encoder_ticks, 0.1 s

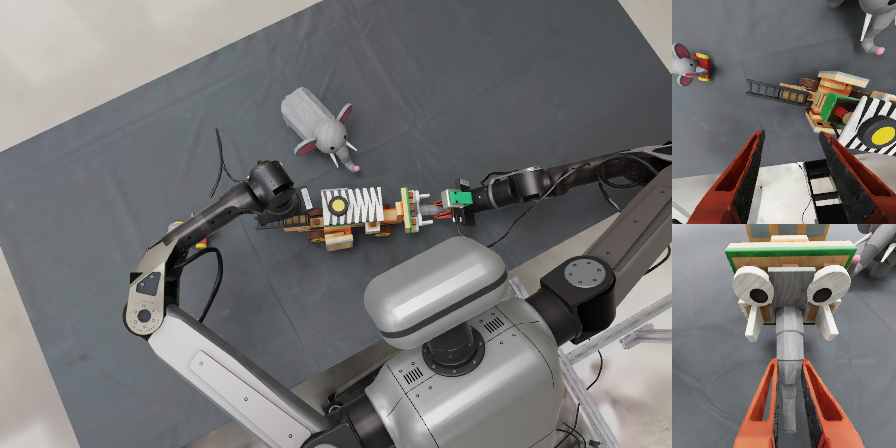R joints 1 103 -40 -47 -24 10, 277 -216 83, 31 68 -66, 91 -42 -1, 21. L joints -48 155 -69 -5 88 -73, 410 112 232, 1 -3 -100, -22 -98 3, 57. Camera 151 139 1281, 18 -10 -98, -49 -87 0
2054,3215,1597,1513,1776,2163,21,1507,3810,1258,1995,3048,1218,57

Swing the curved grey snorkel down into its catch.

2038,3215,1584,1502,1810,2158,16,1507,3810,1258,1995,3048,1218,58
